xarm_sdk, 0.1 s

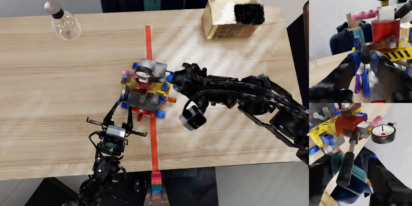R 318 -55 242, 38 71 -60, 31 51 80, 25. L 302 70 164, 94 -31 16, -28 -94 -18, 12. Camera 154 1 750, 22 -2 -98, -5 -100 1
right.set_servo_cartesian([317.8, -55.3, 242.5, 126.8, -1.4, 150.8])
right.set_gripper_position(223)
left.set_servo_cartesian([301.6, 69.9, 163.9, -47.9, -76.1, -149.4])
left.set_gripper_position(111)

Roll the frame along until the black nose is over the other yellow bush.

right.set_servo_cartesian([317.7, -55.1, 242.4, 126.9, -1.4, 150.8])
right.set_gripper_position(224)
left.set_servo_cartesian([302.8, 69.5, 172.3, -45.2, -75.7, -152.6])
left.set_gripper_position(0)
